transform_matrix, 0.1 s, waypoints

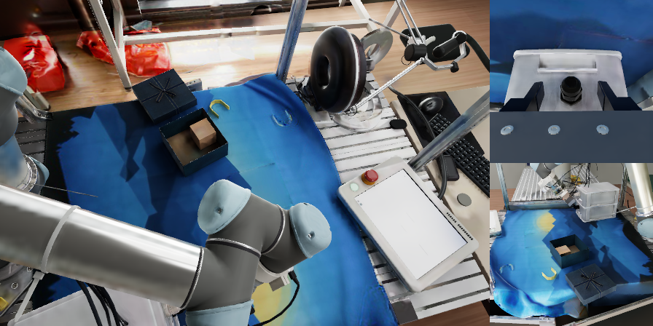R 414 -226 86, -60 -12 -79, 19 -98 0, 57. Camera 478 -272 815, 17 43 -89, 97 -24 7
matrix: 0.775 0.193 -0.601 0.414 0.154 -0.981 -0.116 -0.226 -0.612 -0.003 -0.790 0.086; gripper: 0.057

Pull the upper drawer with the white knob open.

matrix: 0.948 0.182 -0.262 0.410 0.175 -0.983 -0.049 -0.228 -0.266 0.001 -0.964 0.155; gripper: 0.055
